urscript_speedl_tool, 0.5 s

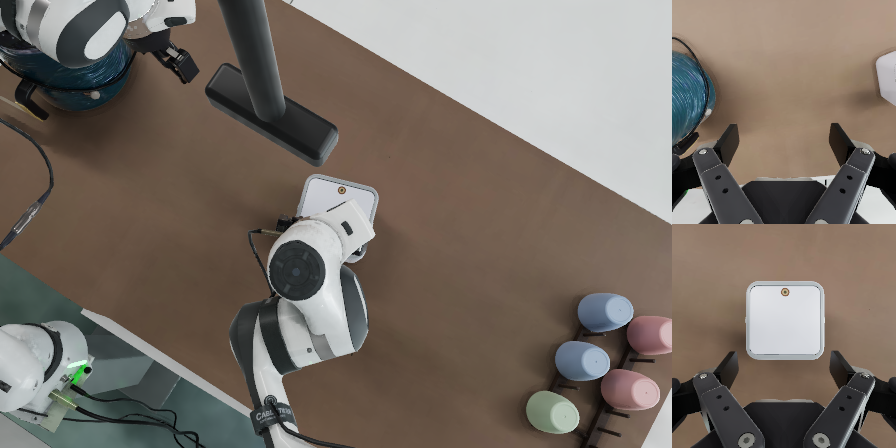R -16 1065 203, 9 94 33, 97 0 -25, 87. L -286 995 471, 0 100 -1, 79 -1 -61, 87. Camera 1338, 0 98 19, 100 0 0

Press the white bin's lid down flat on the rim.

halt
